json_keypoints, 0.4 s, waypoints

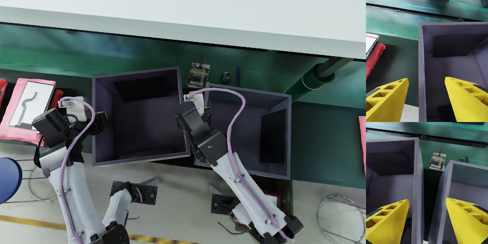R 344 11 235, 63 16 -76, 25 -97 0, 68. L 285 378 231, 67 14 -73, 22 -97 1, 65. Camera 154 19 857, 23 3 -97, 12 -99 -1
{"right": {"points": [268.0, -8.2, 326.1, 333.2, 53.5, 235.1, 355.0, -32.1, 235.5]}, "left": {"points": [205.2, 361.1, 318.6, 294.6, 337.1, 231.3, 275.7, 419.6, 230.3]}}

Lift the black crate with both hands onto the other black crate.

{"right": {"points": [278.4, 26.2, 308.5, 350.9, 84.7, 223.1, 370.3, 7.2, 223.8]}, "left": {"points": [203.4, 371.5, 306.7, 301.2, 351.3, 228.1, 281.2, 432.7, 227.0]}}
